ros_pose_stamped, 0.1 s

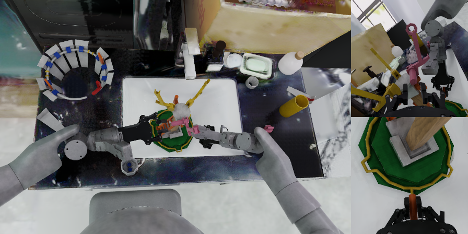R 379 -247 -118, 30 45 -84, 95 -20 24, 12. L 358 -76 98, 23 -97 -2, -84 -18 -52, 23. Camera 138 10 881, 30 -15 -94, -5 -99 15
right_pose: {position: {x: 0.3787, y: -0.2465, z: -0.1183}, orientation: {x: -0.724, y: -0.630, z: -0.273, w: 0.073}}
right_gripper: {position: 0.0123}
left_pose: {position: {x: 0.3579, y: -0.0759, z: 0.0983}, orientation: {x: 0.420, y: -0.579, z: 0.643, w: 0.271}}
left_gripper: {position: 0.0234}

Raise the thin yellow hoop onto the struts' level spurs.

right_pose: {position: {x: 0.3782, y: -0.2456, z: -0.1170}, orientation: {x: -0.723, y: -0.630, z: -0.273, w: 0.073}}
right_gripper: {position: 0.0000}
left_pose: {position: {x: 0.3581, y: -0.0760, z: 0.0981}, orientation: {x: 0.420, y: -0.580, z: 0.643, w: 0.271}}
left_gripper: {position: 0.0239}
